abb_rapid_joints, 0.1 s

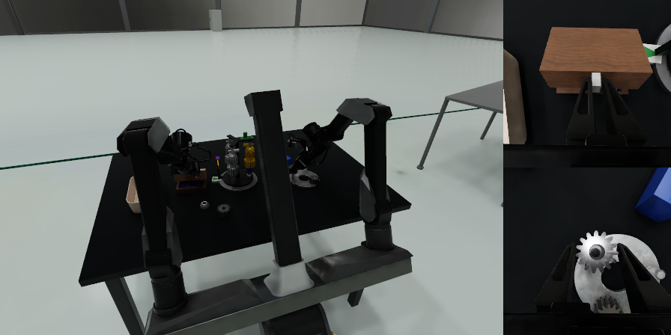R joints 12 84 -50 -4 15 -32, 370 -211 70, 44 43 -79, 72 -70 1, 42. L joints -20 86 -51 -15 11 1, 419 229 99, 68 -13 -72, -19 -98 -1, 10. Camera -512 246 680, 81 -25 -53, -29 -96 0
T_ROB_R: MoveAbsJ [11.7,84.2,-49.7,-3.8,15.4,-32.1], vmax, fine, tool0;
T_ROB_R: g_MoveTo 41.9;
T_ROB_L: MoveAbsJ [-20.0,85.8,-50.5,-15.3,10.6,1.4], vmax, fine, tool0;
T_ROB_L: g_MoveTo 10.3;

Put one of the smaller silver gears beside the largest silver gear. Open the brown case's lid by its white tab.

T_ROB_R: MoveAbsJ [19.5,81.9,-49.6,-3.4,10.2,-28.9], vmax, fine, tool0;
T_ROB_R: g_MoveTo 30.1;
T_ROB_L: MoveAbsJ [-20.1,88.1,-60.6,-6.9,10.7,0.7], vmax, fine, tool0;
T_ROB_L: g_MoveTo 7.8;
